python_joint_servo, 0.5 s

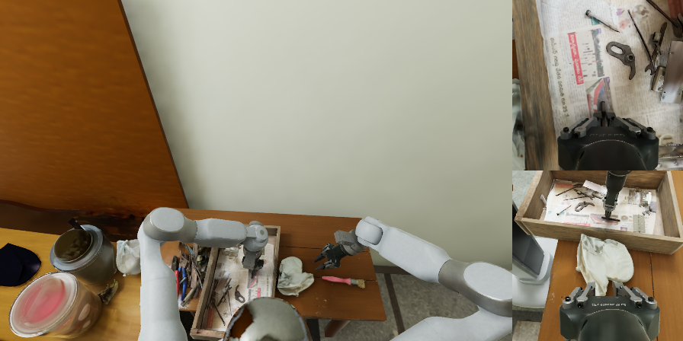R joints 63 37 -123 103 55 -4 -50, 403 -209 154, -4 48 -87, 100 8 0, 30. L joints 150 68 -84 -94 7 -25 55, 404 54 20, -8 1 -100, 16 99 0, 9. Camera -49 13 1200, 68 4 -74, 6 -100 0
right.servo_j([1.098, 0.647, -2.149, 1.795, 0.964, -0.067, -0.871])
right.gripper.move(0.030)
left.servo_j([2.624, 1.195, -1.459, -1.647, 0.117, -0.438, 0.964])
left.gripper.move(0.009)

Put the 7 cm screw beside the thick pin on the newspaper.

right.servo_j([1.098, 0.647, -2.149, 1.796, 0.964, -0.067, -0.870])
left.servo_j([2.576, 1.140, -1.481, -1.742, -0.053, -0.200, 1.036])
left.gripper.move(0.016)
